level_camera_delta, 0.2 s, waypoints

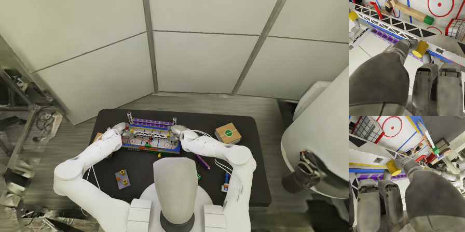R -14 1202 616, -49 87 6, -12 0 -99, 17, tips -46 -78 195, -44 -102 195, -28 -73 99, -8 -77 94, 10 -84 84. L -258 1201 645, 47 86 19, -55 12 82, 18, tips -46 79 192, -46 106 191, -28 77 99, -7 79 94, 11 85 83. Camera 1320, 2 84 54, 100 -2 0

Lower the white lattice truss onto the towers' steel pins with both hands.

R500460500501500500483t500501500i500500500 L500460500500500500482t500499500i500500500
